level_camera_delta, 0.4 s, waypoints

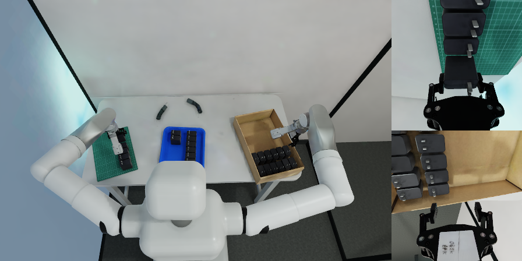R 480 1050 616, -2 98 21, -23 -21 95, 69. L -424 1120 666, -9 97 25, -94 0 -34, 56. Camera 1218, 0 85 53, 100 0 0

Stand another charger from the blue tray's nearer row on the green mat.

R500500500500500500501 L501541495499500500489
